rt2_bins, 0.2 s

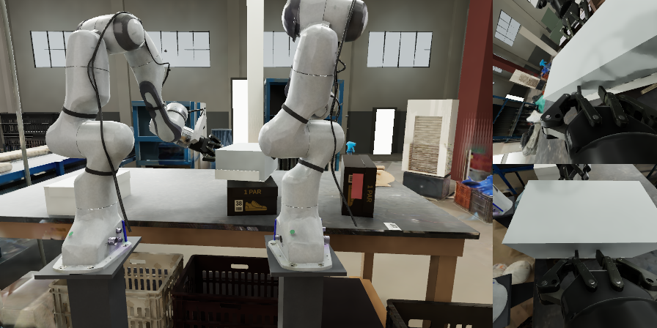R 419 -276 227, 17 65 -74, 96 -27 -1, 44. L 479 -54 224, 20 -88 -43, -69 18 -70, 44. Camera -883 -130 437, 98 -2 -19, -2 -100 0

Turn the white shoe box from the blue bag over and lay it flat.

0 132 138 143 132 137 131 129 126 132 145 130 137 126 127
